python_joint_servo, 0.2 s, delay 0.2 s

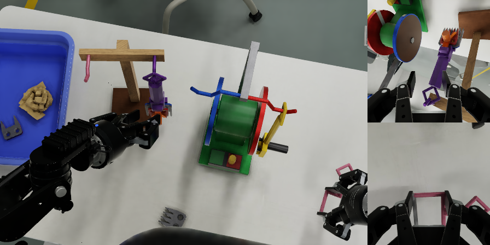R joints 50 -46 0 84 32 -21 -26, 321 -223 103, 15 29 -95, 98 -15 10, 54. L joints -2 27 -66 -119 109 -33 30, 366 184 227, 70 -34 -62, 14 93 -35, 48. Camera 78 32 1034, 35 9 -93, 25 -97 0
right.servo_j([0.880, -0.805, -0.002, 1.461, 0.553, -0.358, -0.459])
right.gripper.move(0.054)
left.servo_j([-0.034, 0.469, -1.154, -2.085, 1.899, -0.575, 0.530])
left.gripper.move(0.048)

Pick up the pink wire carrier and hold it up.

right.servo_j([0.926, -0.878, -0.050, 1.613, 0.314, -0.124, -0.433])
right.gripper.move(0.013)
left.servo_j([-0.076, 0.442, -1.354, -2.025, 1.248, -0.765, 0.732])
